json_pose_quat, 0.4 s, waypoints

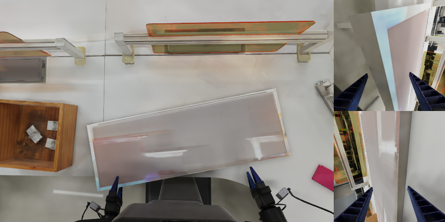R 89 -335 66, 85 18 -50, -49 -10 -86, 71. L 21 272 9, 84 -1 -55, 55 0 84, 85. Camera 304 3 1011, 6 4 -100, 0 -100 -4
{"right": {"position": [0.089, -0.335, 0.066], "rotation": [0.387, -0.673, 0.546, -0.314], "gripper": 0.071}, "left": {"position": [0.021, 0.272, 0.009], "rotation": [0.339, 0.623, 0.621, 0.331], "gripper": 0.085}}

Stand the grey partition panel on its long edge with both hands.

{"right": {"rotation": [0.387, -0.674, 0.546, -0.314], "gripper": 0.072}, "left": {"position": [0.034, 0.274, 0.010], "rotation": [0.340, 0.623, 0.621, 0.333], "gripper": 0.086}}
